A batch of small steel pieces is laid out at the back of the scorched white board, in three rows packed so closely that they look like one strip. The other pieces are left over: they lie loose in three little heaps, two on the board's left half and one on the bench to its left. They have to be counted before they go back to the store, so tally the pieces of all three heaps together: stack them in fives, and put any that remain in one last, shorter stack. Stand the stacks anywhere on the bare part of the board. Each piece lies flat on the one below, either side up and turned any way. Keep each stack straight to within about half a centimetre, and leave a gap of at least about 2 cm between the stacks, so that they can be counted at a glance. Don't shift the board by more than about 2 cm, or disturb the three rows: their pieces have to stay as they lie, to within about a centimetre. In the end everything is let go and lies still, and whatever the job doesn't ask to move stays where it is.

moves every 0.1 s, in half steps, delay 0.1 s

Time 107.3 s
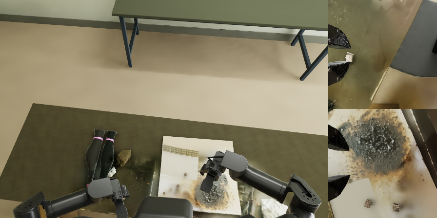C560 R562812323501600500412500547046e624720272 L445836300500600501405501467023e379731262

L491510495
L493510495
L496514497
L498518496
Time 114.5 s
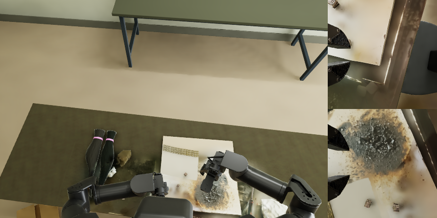C560 R562812323501600500412500547046e624720272 L494831304500600500401500486024e412754283

L437494496e443466493
L431496499500504500500e440462490
L429496495
L429496495500504500500
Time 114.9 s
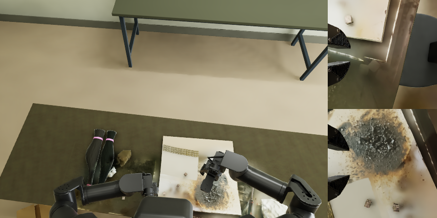C560 R562812323501600500412500547046e624720272 L482831303500600500401500489024e401747281

L431496497502504500500
L433496497502504500500
L429496497500504500500
L431496499500504502500
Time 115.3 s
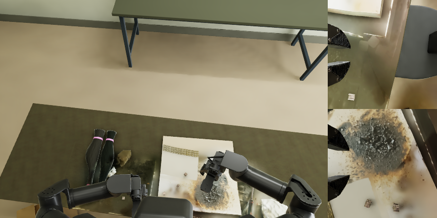C560 R562812323501600500412500547046e624720272 L466831301500600499400500492024e390739275

L431500499502504502500
L431504497502504500500
L435506496500504500500
L449514498500504500500
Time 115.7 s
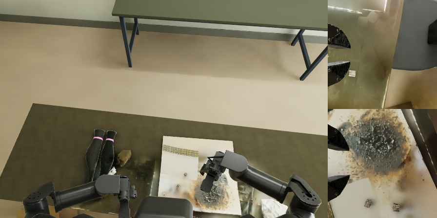C560 R562812323501600500412500547046e624720272 L454831300500600500400500495024e383733271

L458518501500504502500
L464520499
L480510499
L486512500500502500500
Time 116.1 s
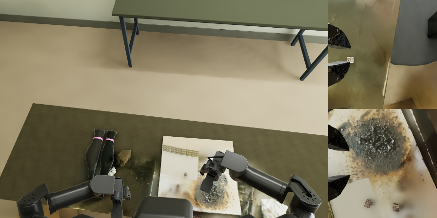C560 R562812323501600500412500547046e624720272 L447834300500600500400500497024e380730269

L490518499500504500500
L488520498
L495516495500504500500
L498510496
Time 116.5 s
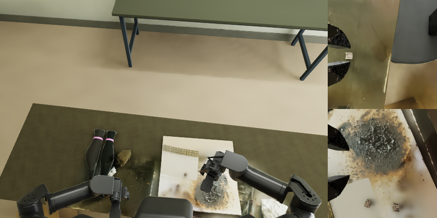C560 R562812323501600500412500547046e624720272 L445837300500600500400500499024e381730269

L498510498
L500512498
L499514496
L500512498
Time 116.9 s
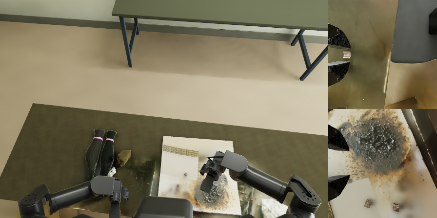C560 R562812323501600500412500547046e624720272 L444840300500600500400500500024e381731269

L500506498
hold
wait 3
L500508500
L500518500
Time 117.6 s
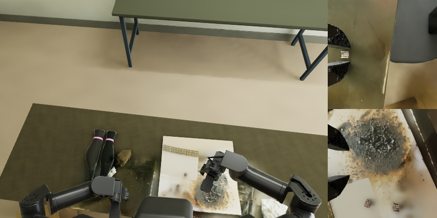C560 R562812323501600500412500547046e624720272 L444841300500600500400500500024e381731269

L500514500500500500483
L500504498500500500483
L500500500500500500487
hold
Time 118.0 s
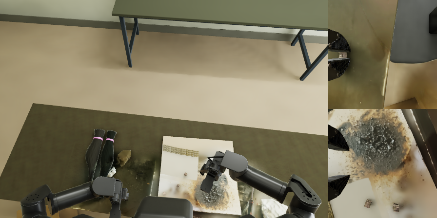C560 R562812323501600500412500547046e624720272 L444843300500600500400500500011e382732269

hold
hold
L500486500500500500504
L500472500
L521450505500496500490
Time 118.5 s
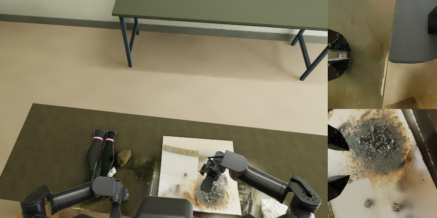C560 R562812323501600500412500547046e624720272 L444842299500600500400500500011e382732269

L544434512
L567452516502496498504
L574474515502496498500
L572484509502496500500
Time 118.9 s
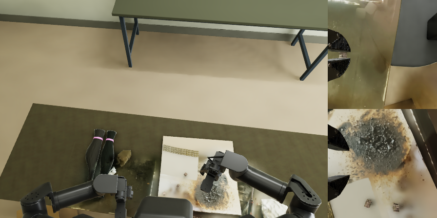C560 R562812323501600500412500547046e624720272 L455832300499600499400499496011e384734272

L572490509502496500490
L576496508
L571500507500496498504
L568500507
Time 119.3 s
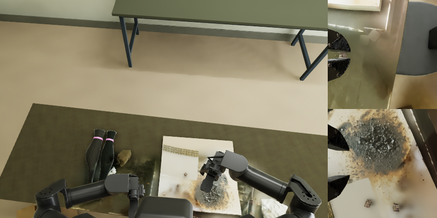C560 R562812323501600500412500547046e624720272 L470831302500600500400500494011e393741277

L569500505500496500490
L569500505e552540513
L569502503500496500504
L569502507500494500500
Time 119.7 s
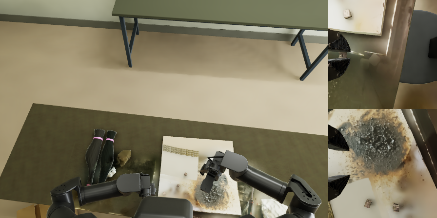C560 R562812323501600500412500547046e624720272 L484831303500600500400500491012e403749281

L563502506500496500490
L551502507500496500490
L541504505500496500504
L535502504500496500500
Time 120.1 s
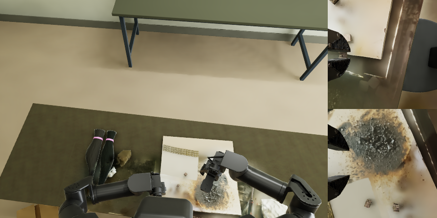C560 R562812323501600500412500547046e624720272 L494831304500600500401500489012e412753283

L520502501500498500490
L516504502500498500490
L516506502500496502504e516498514
L518504502e516496516
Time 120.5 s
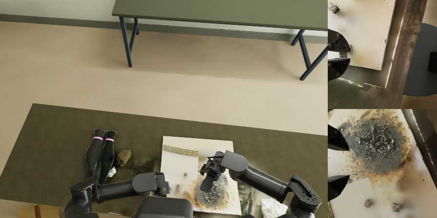C560 R562812323501600500412500547046e624720272 L500832304500600500401500486012e416755285

L515502504500498500490
L509502505
L504506503500498500504
L504512503
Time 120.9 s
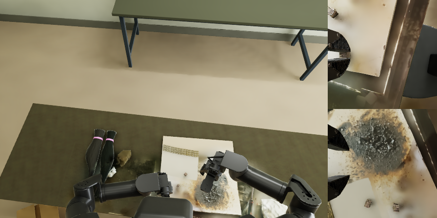C560 R562812323501600500412500547046e624720272 L502832305500600500401500485012e419755286

L504514501500500500490
L502510500
L500504500500500500504
Le499494508
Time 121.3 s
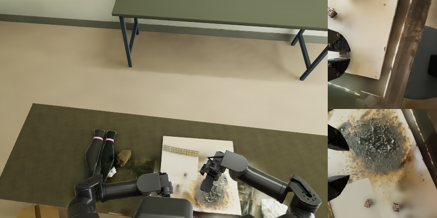C560 R562812323501600500412500547046e624720272 L502834305500600500401500485012e420755286

L500500500500500500490e499494508
hold
L498498502500500500504
hold
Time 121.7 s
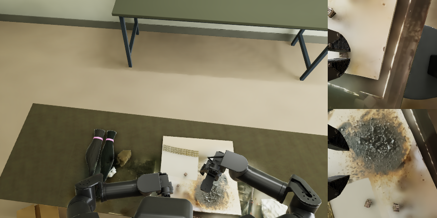C560 R562812323501600500412500547046e624720272 L502834305500600500401500485012e420755287

L498500500500500500490
hold
L500500502500500500504
hold
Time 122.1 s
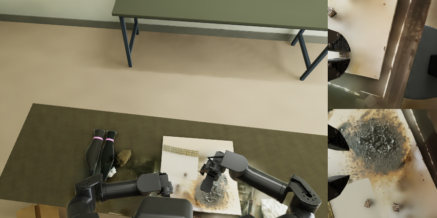C560 R562812323501600500412500547046e624720272 L502834305500600500401500485012e419755287

L500500500500500500490
hold
L500500500500500500504
L500500500500500500514
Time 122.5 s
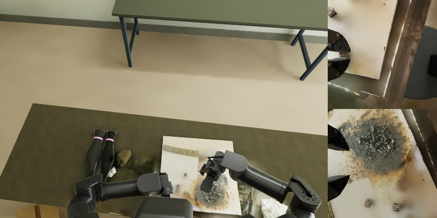C560 R562812323501600500412500547046e624720272 L502834305500600500401500485012e419755287

L500500500500500500512
L500500500500500500509
hold
hold
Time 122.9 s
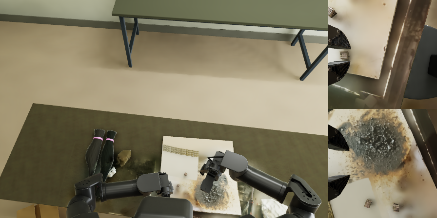C560 R562812323501600500412500547046e624720272 L502834305500600500401500485022e419754287

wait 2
L500486500
L500472500
L495456507502500500514
L490446513502500500514
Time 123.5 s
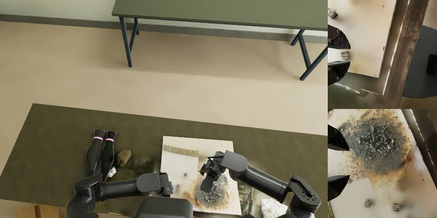C560 R562812323501600500412500547046e624720272 L502831305500600500401500485024e419754288

L482444518500500500520
L479448523500500500514e475466523
L473450526502500500509e471462524
L471452528
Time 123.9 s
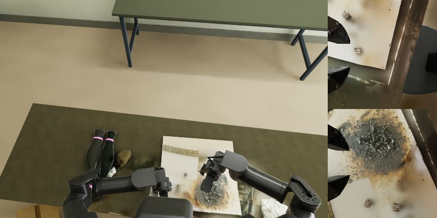C560 R562812323501600500412500547046e624720272 L498820308500600499401500485044e415749290

L482472516
L495488509
hold
hold
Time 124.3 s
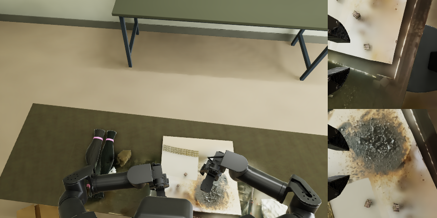C560 R562812323501600500412500547046e624720272 L495816310500600500401500485046e411746292

hold
hold
hold
hold
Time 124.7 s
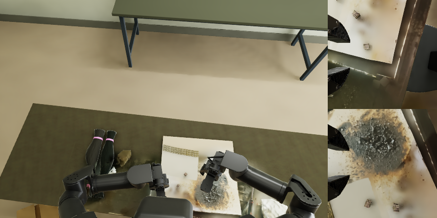C560 R562812323501600500412500547046e624720272 L495816310500600500401500485046e411746292

hold
hold
hold
hold
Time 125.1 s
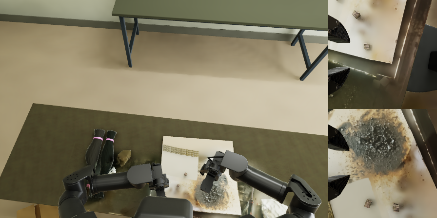C560 R562812323501600500412500547046e624720272 L495816310500600500401500485046e411746292

hold
hold
hold
hold
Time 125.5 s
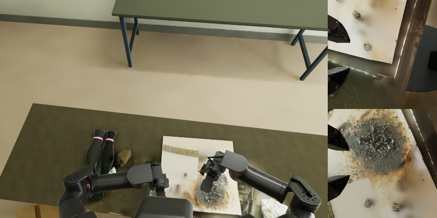C560 R562812323501600500412500547046e624720272 L495816310500600500401500485046e411746292

done
